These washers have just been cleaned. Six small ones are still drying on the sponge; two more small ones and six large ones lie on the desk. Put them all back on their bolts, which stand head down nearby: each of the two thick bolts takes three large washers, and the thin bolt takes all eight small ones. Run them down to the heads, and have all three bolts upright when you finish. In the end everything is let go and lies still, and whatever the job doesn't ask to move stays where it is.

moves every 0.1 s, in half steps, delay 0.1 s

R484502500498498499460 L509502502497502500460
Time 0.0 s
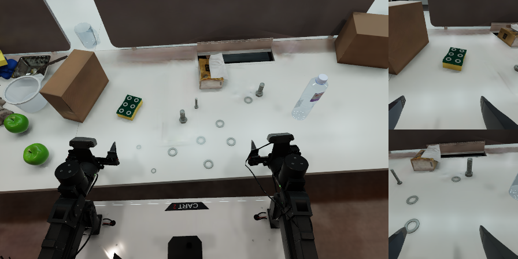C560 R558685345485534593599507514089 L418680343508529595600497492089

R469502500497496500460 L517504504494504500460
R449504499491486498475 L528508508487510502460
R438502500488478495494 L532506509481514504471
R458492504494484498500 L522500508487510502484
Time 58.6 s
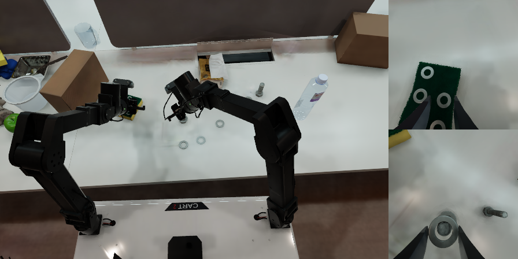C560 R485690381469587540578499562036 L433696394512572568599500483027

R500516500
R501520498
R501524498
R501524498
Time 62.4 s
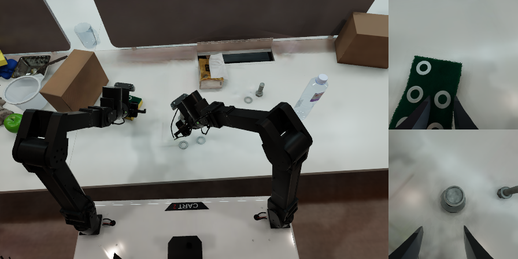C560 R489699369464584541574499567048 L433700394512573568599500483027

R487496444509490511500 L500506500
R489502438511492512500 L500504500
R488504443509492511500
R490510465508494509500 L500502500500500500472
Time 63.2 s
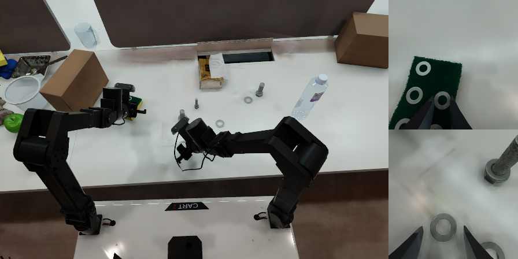C560 R487704352452577543567500574048 L433701394512572568598500483019

L500476500
L510470501
L523466504500502500490
L549468504496510502490
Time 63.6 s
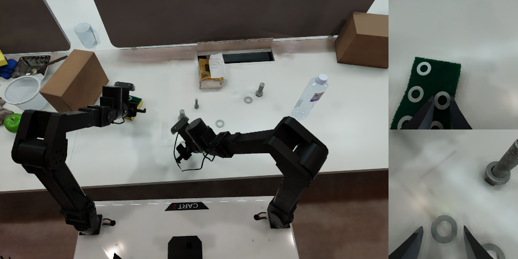C560 R486703352452576544567499574048 L434699394512573567598501482019

L564470504492514501490
L547480503494510500490
L547490500493510502490
L560488501493510502490
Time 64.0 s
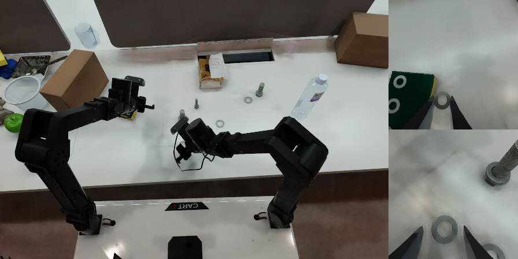C560 R486703352452576544567499574048 L444694395516575564597501474019

L573480504494512500490
L571482502493512502490
L570484501492512504490
L570486501493510502490
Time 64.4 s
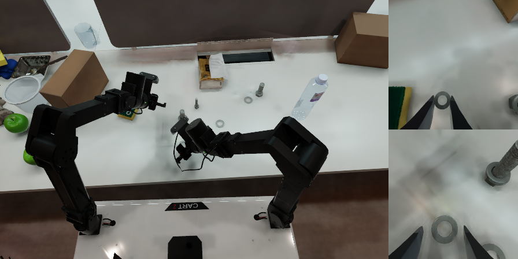C560 R486703352452576544567499575048 L457692396521578558594500465019

L571486502493510502490
L571486502492510504490
L570484501492512504490
L571488500492512504490
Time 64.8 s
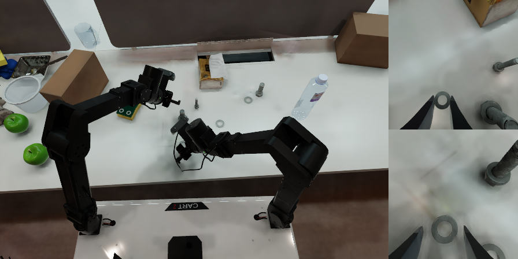C560 R486703352452576544567499575048 L472690396525581553591500457019

L571488500495512503490
L571488500495512503490
L565490500495510503490
L552492500495508503490
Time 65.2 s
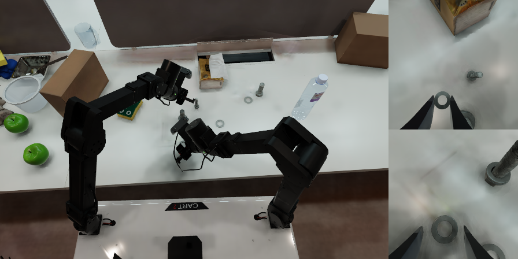C560 R486703352452576544567499575048 L486688397527584547586500449019

L543494499495506503490
L534494500495506503490
L527494499496504502490
L520494498
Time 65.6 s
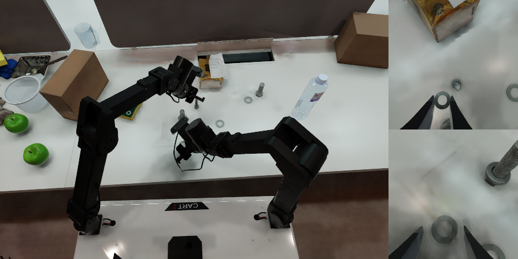C560 R486703352452576544567499575048 L494688397528586543584500445019

L516496500499504502490
L516500500
L514504499499504502490
L514502499499506502490
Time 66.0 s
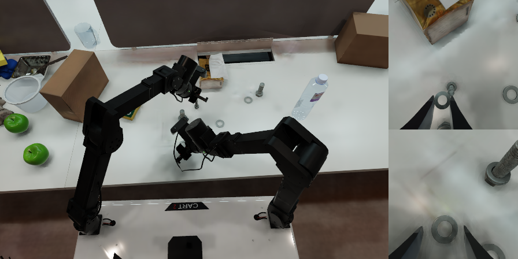C560 R486703352452576544567499575048 L497689397528587542583500444019

L514502502
L513500500
L508496499
L504492498
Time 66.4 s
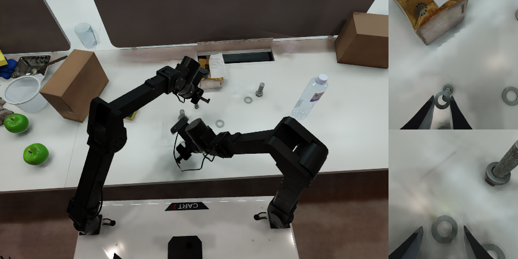C560 R486703352452576544567499575048 L499690397528587540582501442019

L503490500
L503492500
L503492500
L502492501
L502492501
L501496498
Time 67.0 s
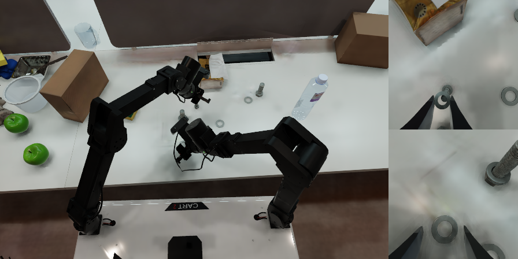C560 R486703352452576544567499575048 L499690398528587540581501442019

hold
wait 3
L498500499
L498504496
L500506497
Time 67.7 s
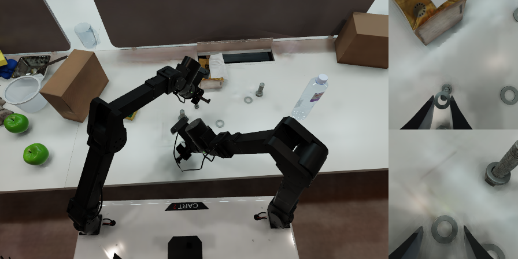C560 R486703352452576544567499575048 L499690397528587540581501442019

L502508501
L502506501
L500508500
L500510500
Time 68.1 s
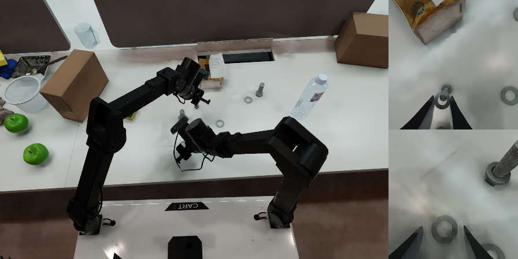C560 R486703352452576544567499575048 L499691397528587541581501442019

L500508500
L502508501
L500510500
L500512500
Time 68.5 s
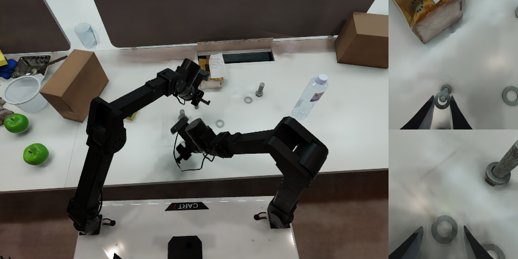C560 R486703352452576544567499575048 L499692397529587541581501442019

L500514500
L502514501
L502518501
L500522500
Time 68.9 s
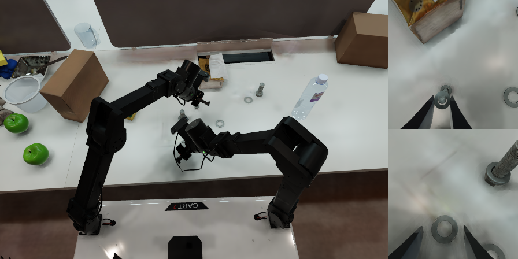C560 R486703352452576544567499575048 L499693397529587541581501442019

L500526500
L500522500
L500524500
L500526500
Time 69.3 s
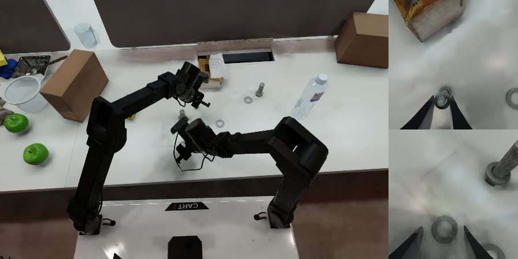C560 R486703352452576544567499575048 L499695397529586541581500442019

L500524500
L500524500
L499524502
L500522500
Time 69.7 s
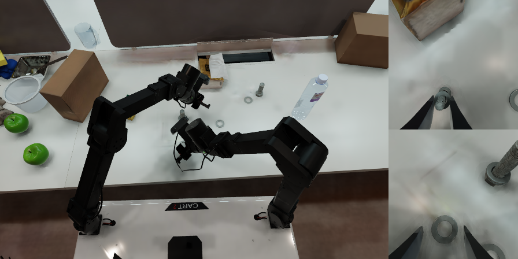C560 R486703352452576544567499575048 L499698397529586541581500442019

L500524500
L499526502
L498524499
L498518499497502503514
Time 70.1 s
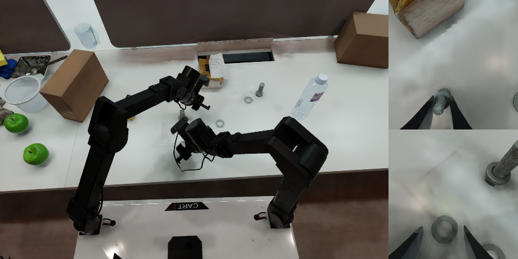C560 R486703352452576544567499575048 L499700397529586541581500442019

L499514502499502502509
L497512500499500502506
L497512500
L497512500
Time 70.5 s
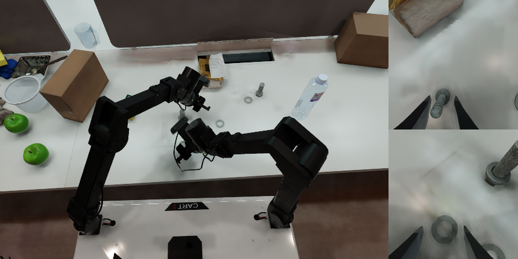C560 R486703352452576544567499575048 L500701397529587541581501441027

L497510500
L497506500
hold
hold
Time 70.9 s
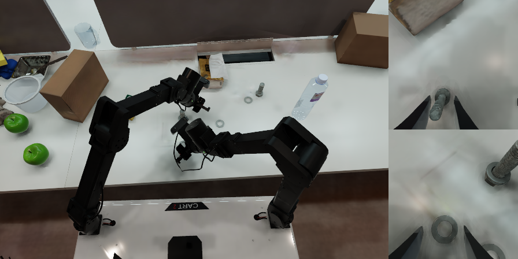C560 R486703352452576544567499575048 L499702397529587540581501441027

hold
R499510502 L497486497
R499520502 L495472493500498500500
R500522500 L490448487503492497500
R499516502 L487424484507486495500
R500510500 L480424483508484494500
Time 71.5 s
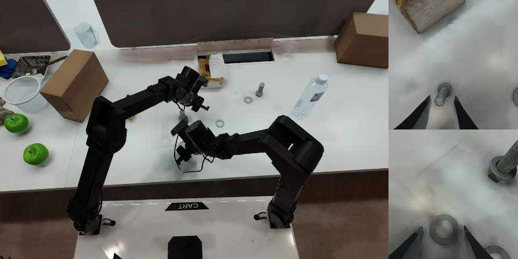C560 R486707352452576544567499575048 L498697395528587541583501444027

R504508498 L470438483507482495500
R504506498 L448462487507484495500
R503504500 L432476490507486495500
R504506498 L433482496507488495500
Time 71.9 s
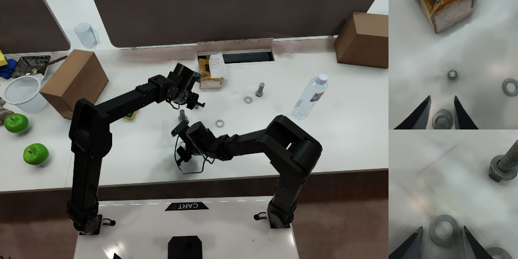C560 R486707352451575544567499574048 L491688391526584547587500451027

R504504498498500499460 L433484499508488496500
R503504500498500499460 L433488496510488495500
R504506498498500499465 L434490497508488496500
R504504498498500499465 L432492500508488496500
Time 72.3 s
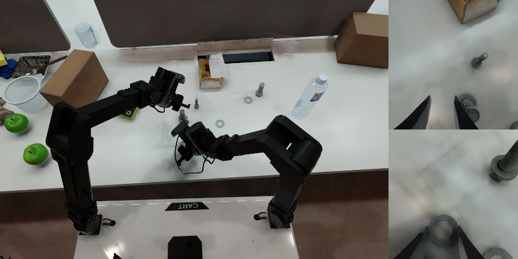C560 R486707352451575544567499575036 L477688390523583552591500459027

R503504500498500499465 L429494498508490496500
R503504497 L434496497508492496500
R501498498 L435496500511492496500
R500492500 L433500499511490496500
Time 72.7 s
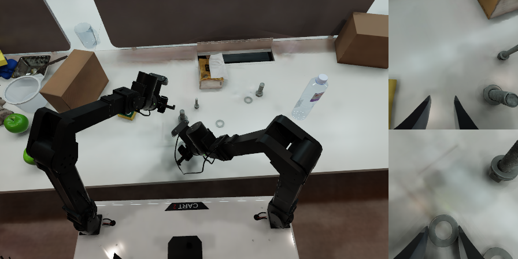C560 R486707352451575544567499575036 L462688389519580556594501467027

R499488502 L437500497508492496500
R497480503 L436500498508492496500
R496470505500502500490 L433502499508492496500
R493466505 L436502498510492498500
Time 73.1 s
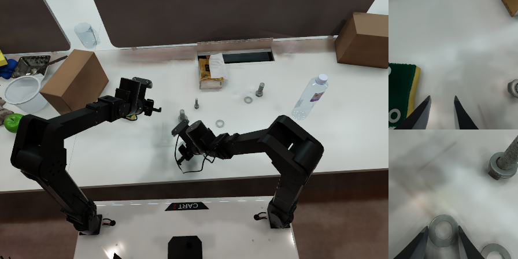C560 R487706352453578542567499575036 L447691387516577561597500474027

R494456510500504500490 L436504498510492498500
R493448515497506497490 L435506500510492498500
R496446517497508497490 L439506501508492499500
R498446530497510497490 L457510501507494498500
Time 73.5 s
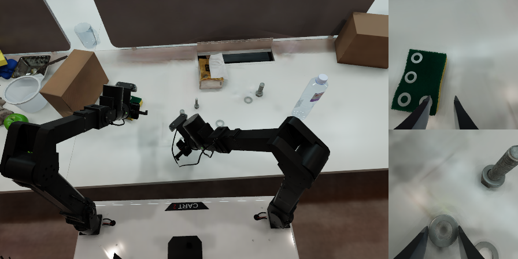C560 R486698354456579542568499573036 L434693386511575565598501482027

R499442544495510496490 L472516502507494498500
R497446544496510499490 L483514501507496498500
R498460548494508498490 L492506504
R496468557494508495490 L499500504
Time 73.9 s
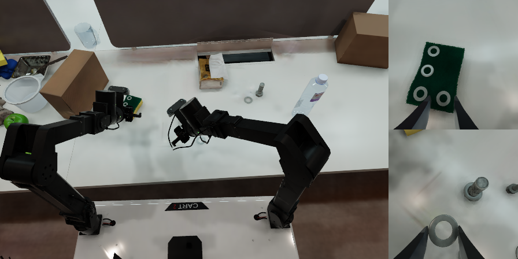C560 R486690361460581543572499569036 L430696386510573568599501485027

R494468557495506496490 L502498504
R496476551495506496490
R495486543494504498490
R497490537
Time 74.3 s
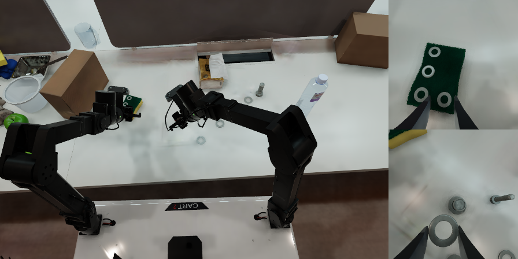C560 R486687372466585541576499565036 L430696386510573568599501485027

R495488530497502500490
R492486525
R492488519
R494494513500502500490
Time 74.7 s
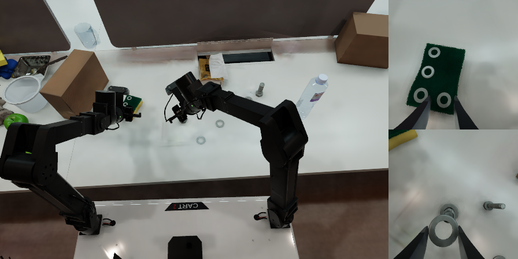C560 R486686378468586539577499564036 L430696386510572568599500485027

R494498513
R493502512500502500490
R494502513
R494500513500504503490
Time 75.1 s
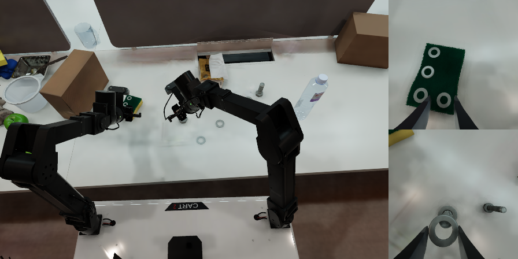C560 R486688379470588538577499564036 L430696386510572568599500485027

R495494512
R494488508
R493488505
R493488505
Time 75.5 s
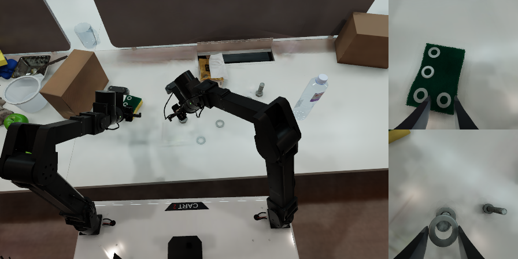C560 R486689380470588538578499563036 L430696386510572568599500485027

R493488505
R493490505
R495492503
R495494503
R496494502
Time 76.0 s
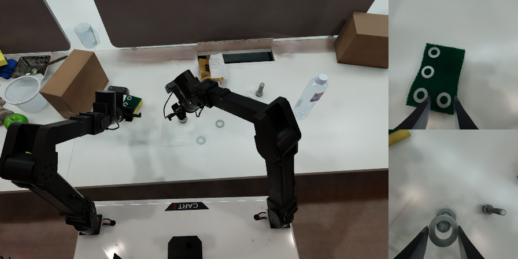C560 R486689380470587538578500562036 L430696386510572568599500485027

R497496500
hold
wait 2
R501502498
R501506498
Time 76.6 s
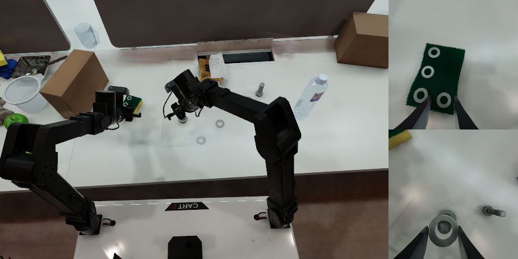C560 R485688381469587539578500562036 L430696386510572568599500485027

R503508497
R501508498
R501508498
R500506500
